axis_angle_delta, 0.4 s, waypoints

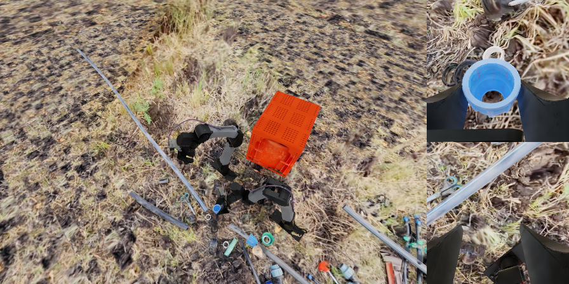R 230 -390 304, 44 -38 -81, -64 -77 2, 68. L 256 -96 44, 90 -35 -26, -42 -86 -29, 52. Camera 557 176 1324, -42 -42 -81, -71 70 0

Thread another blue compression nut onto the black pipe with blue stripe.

right position: 0.0 0.0 0.0; rotation: 0.10 0.99 -0.01 0.1; gripper: 6.8
left position: 2.2 1.0 3.9; rotation: 0.96 -0.26 -0.11 19.3; gripper: 1.1
